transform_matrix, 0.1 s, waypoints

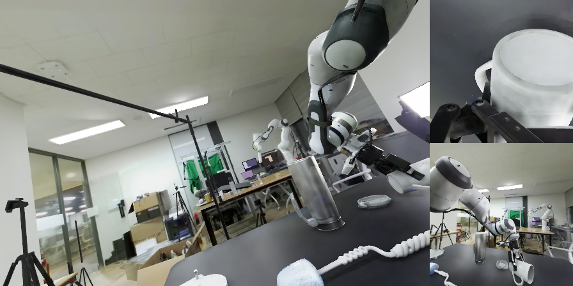R 636 -190 41, -42 -34 -84, 88 -36 -30, 81. Camera 21 411 263, 98 -3 21, 5 -94 -34
matrix: 0.199 0.884 -0.424 0.636 0.870 -0.359 -0.340 -0.190 -0.452 -0.301 -0.840 0.041; gripper: 0.081

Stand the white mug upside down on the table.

matrix: 0.196 0.882 -0.429 0.632 0.872 -0.357 -0.335 -0.190 -0.448 -0.309 -0.839 0.071; gripper: 0.040
